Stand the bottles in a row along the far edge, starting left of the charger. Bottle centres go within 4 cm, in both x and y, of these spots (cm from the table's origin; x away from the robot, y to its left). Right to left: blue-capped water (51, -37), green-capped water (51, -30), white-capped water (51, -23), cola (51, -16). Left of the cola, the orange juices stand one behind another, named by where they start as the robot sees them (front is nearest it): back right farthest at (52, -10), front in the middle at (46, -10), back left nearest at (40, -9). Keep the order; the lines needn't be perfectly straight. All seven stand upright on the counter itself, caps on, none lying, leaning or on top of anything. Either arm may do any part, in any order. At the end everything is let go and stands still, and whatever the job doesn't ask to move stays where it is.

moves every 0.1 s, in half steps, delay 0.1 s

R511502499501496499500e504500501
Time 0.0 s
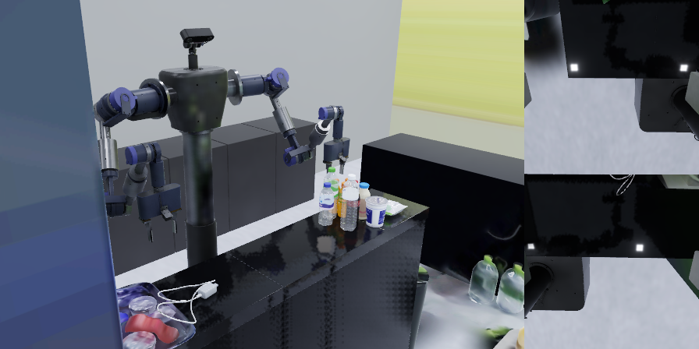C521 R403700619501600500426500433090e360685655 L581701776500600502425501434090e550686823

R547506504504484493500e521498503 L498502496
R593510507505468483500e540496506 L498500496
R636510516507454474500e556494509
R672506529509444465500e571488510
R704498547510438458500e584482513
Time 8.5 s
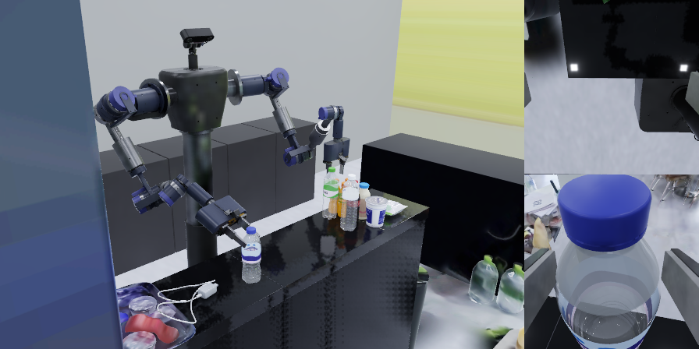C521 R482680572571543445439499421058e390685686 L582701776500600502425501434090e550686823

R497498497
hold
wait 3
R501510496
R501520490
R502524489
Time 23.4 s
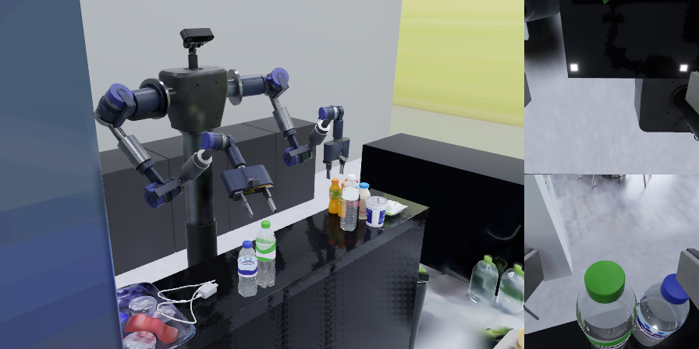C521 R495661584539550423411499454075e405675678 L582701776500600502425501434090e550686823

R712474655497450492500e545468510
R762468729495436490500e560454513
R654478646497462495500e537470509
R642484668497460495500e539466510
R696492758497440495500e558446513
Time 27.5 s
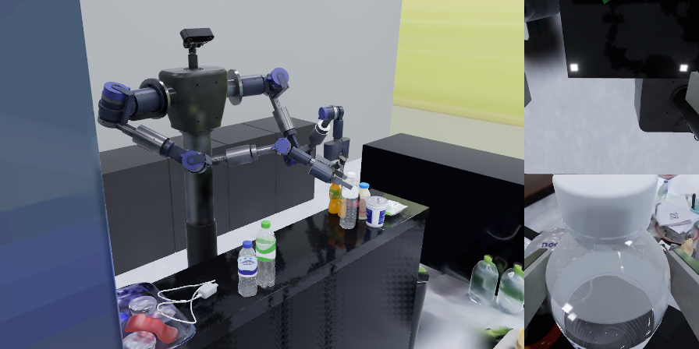C521 R583675682587543478476499403060e428654687 L582701776500600502425501434090e550686823

R500472500
R501472501
R501472501
R500482500
R501494499
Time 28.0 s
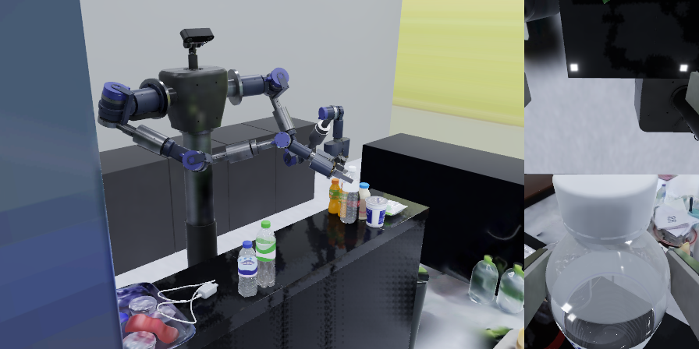C521 R583669682587543478476499403060e429652687 L582701776500600502425501434090e550686823

hold
hold
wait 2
R497500492500502500490e499502499
R487502470501508501490e496506499
R475508438500518503490e492512501
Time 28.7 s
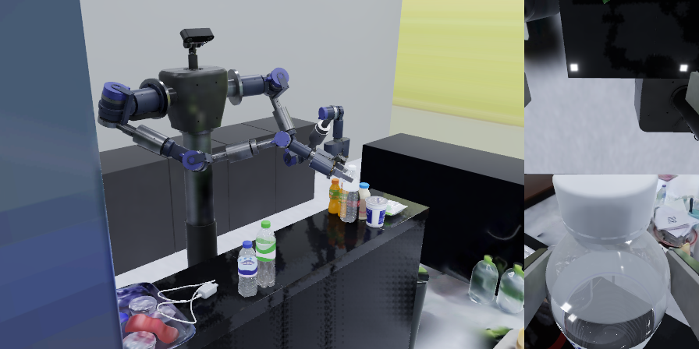C521 R583669682587543477475500403060e429653687 L582701776500600502425501434090e550686823

R460512406499528504490e489516498
R441512379500536506490e484520497
R423510355500544506490e481524497
R403508337500550503490e480526498
R383506327499556501490e477528499
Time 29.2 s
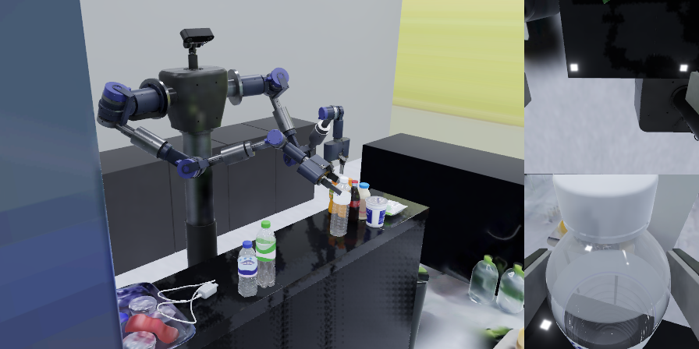C521 R564671646571547447440498420060e424658687 L582701776500600502425501434090e550686823

R363504326499560501490e477526496
R349500335499560499490e477524496
R343498351497560497490e479524497
R348498376497554497490e480520498
R366496403497546497490e483518498
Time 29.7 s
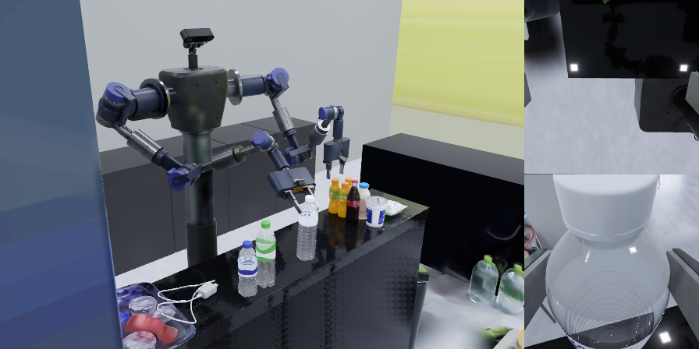C521 R528671607536545418409498459060e419664686 L582701776500600502425501434090e550686823

R395498431497534497490e486512498
R438498461499520499490e490510499
R477500487499508499490e497502500
R496498499
hold
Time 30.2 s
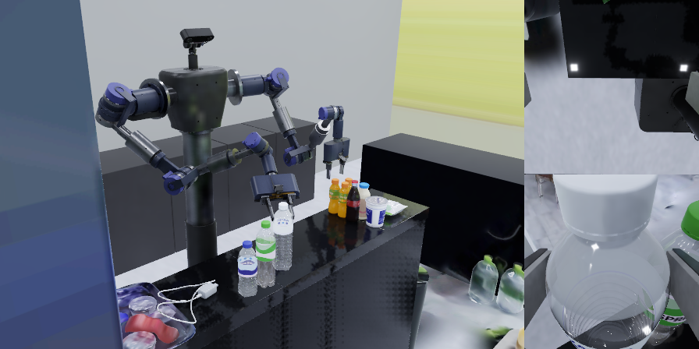C521 R509670593517543411402500481060e417667685 L582701776500600502425501434090e550686823

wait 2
R500510500
R500522500
R500526500
R500524500e490508481
R500522500e489508477
